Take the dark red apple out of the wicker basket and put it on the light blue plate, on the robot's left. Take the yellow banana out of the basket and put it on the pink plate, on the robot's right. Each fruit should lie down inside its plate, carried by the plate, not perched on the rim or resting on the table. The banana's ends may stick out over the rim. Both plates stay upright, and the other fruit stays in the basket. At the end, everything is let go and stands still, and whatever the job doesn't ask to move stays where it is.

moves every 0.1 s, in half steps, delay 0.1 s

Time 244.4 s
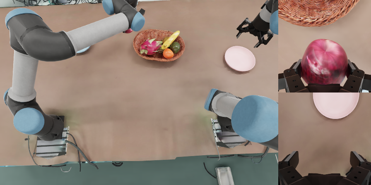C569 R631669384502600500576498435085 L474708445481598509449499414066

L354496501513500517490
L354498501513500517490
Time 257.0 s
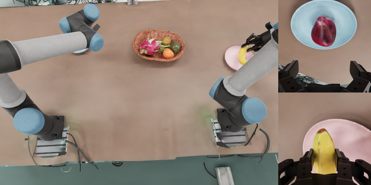C569 R670726416452587507576546454032 L401702436444577532449499414085

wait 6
R500512500
R498522499
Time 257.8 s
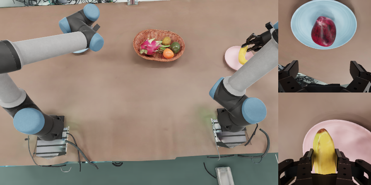C569 R670726416452587507576546454032 L401702436444577532449499414085

R498534499
R498540499
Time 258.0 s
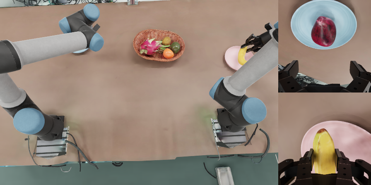C569 R670728416452587507576546454032 L401702436444577532449499414085

R498538499
R497530498
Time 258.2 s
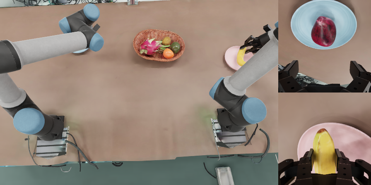C569 R670732416452587507576546454032 L401702436444577532449499414085

R497516498
R497508498
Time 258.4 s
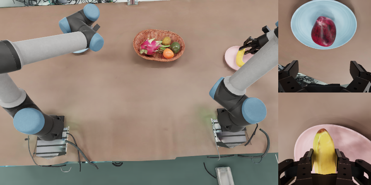C569 R670734416452587507576546454032 L401702436444577532449499414085

R497502498
R497502498
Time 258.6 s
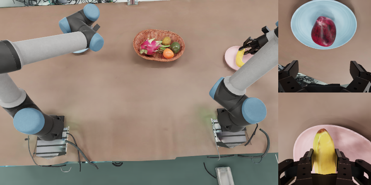C569 R670735416452587507576546454032 L401702436444577532449499414085

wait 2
R498500499500500500521
R500500500500500500521
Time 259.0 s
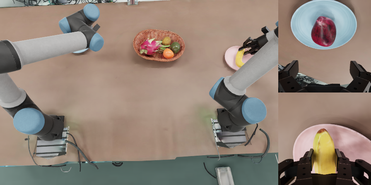C569 R670735416452587507576546454032 L401702436444577532449499414085

R507486500500500500521
R515472498500500500514
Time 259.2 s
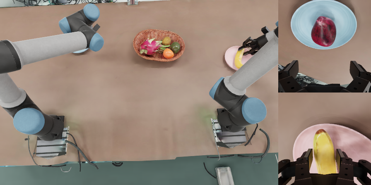C569 R670735416452587507576546454046 L401702436444577532449499414085

R525450497
R534438495
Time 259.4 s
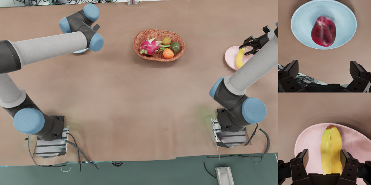C569 R671732415451587507576546454053 L401702436444577532449499414085

R540414497501500498513
R544400494501500498513
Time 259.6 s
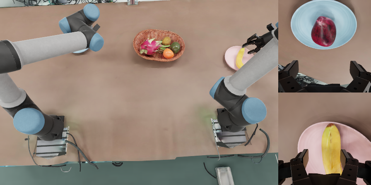C569 R674726415451587506576546454054 L401702436444577532449499414085

R544388494501500498526
R544386494501500498514
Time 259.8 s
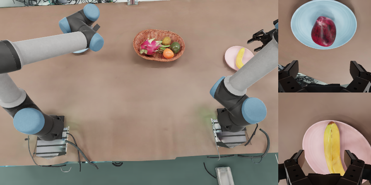C569 R677717414451587507576546454066 L401702436444577532449499414085

R533412497501500498518
R524438499501500498506
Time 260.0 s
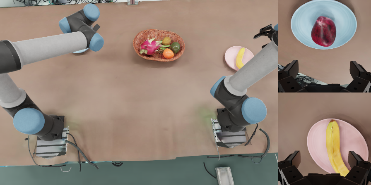C569 R681708414451587507576546454079 L401702436444577532449499414085

R513472498501500498505
R508484498
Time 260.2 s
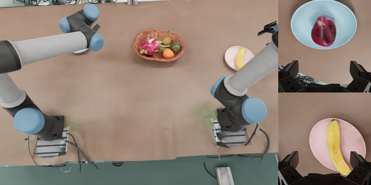C569 R682703414451587507576546454085 L401702436444577532449499414085

R504494498
R503494499
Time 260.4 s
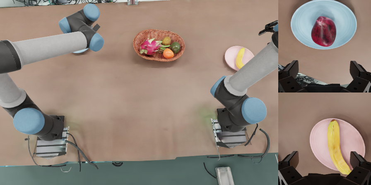C569 R683702414452587507576546454085 L401702436444577532449499414085

R503496499
R503496499
R503496499
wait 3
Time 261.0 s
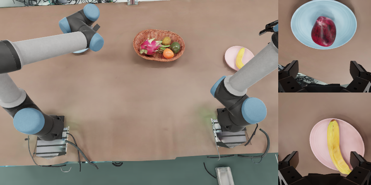C569 R683702414452587507576546454085 L401702436444577532449499414085

hold
hold
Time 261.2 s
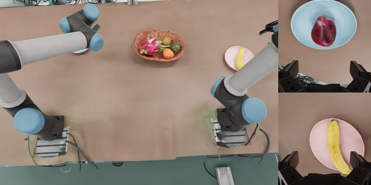C569 R683702414452587507576546454085 L401702436444577532449499414085

hold
hold
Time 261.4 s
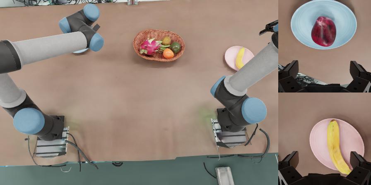C569 R683702414452587507576546454085 L401702436444577532449499414085

hold
hold
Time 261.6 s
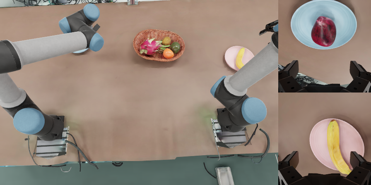C569 R683702414452587507576546454085 L401702436444577532449499414085

hold
hold
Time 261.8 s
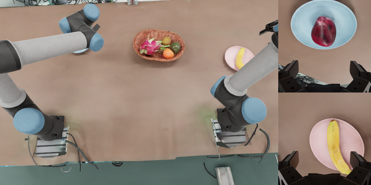C569 R683702414452587507576546454085 L401702436444577532449499414085

hold
hold
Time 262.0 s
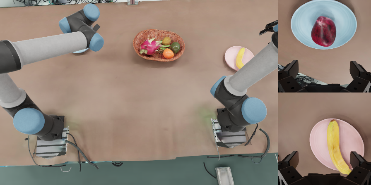C569 R683702414452587507576546454085 L401702436444577532449499414085

done
